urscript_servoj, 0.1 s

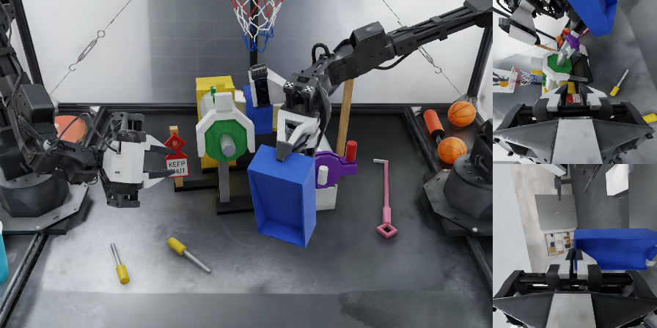R joints 4 -1 22 85 56 -16, -209 -36 290, -87 42 -26, 23 -11 -97, 4. L joints -55 -6 38 67 78 -54, -117 149 213, 54 -72 -43, -57 5 -82, 26. Camera -830 7 729, 81 1 -59, 1 -100 0
servoj([0.0752, -0.0109, 0.3837, 1.4828, 0.9752, -0.2812]) # right
rq_move(243) # right
servoj([-0.9633, -0.1074, 0.6556, 1.1698, 1.3647, -0.9435]) # left
rq_move(171) # left

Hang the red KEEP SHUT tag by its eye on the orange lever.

servoj([0.0652, 0.0169, 0.3308, 1.2624, 1.0527, -0.1842]) # right
rq_move(255) # right
servoj([-0.8941, -0.2420, 0.7286, 1.0403, 1.2739, -0.9445]) # left
rq_move(173) # left
